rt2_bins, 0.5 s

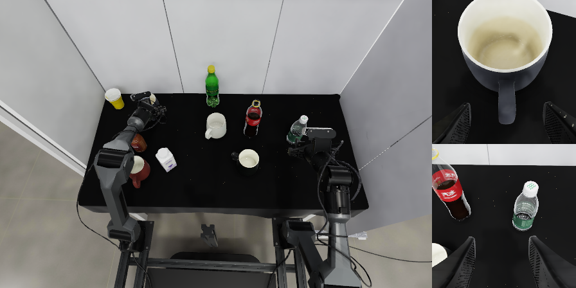R 247 -317 285, 78 0 -62, 0 -100 -1, 46. L 521 281 74, 53 18 -83, 31 -95 0, 63. Camera -120 -35 977, 47 2 -88, -1 -100 -2

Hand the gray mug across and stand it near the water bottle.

0 128 128 128 128 128 128 137 132 129 118 128 128 128 101
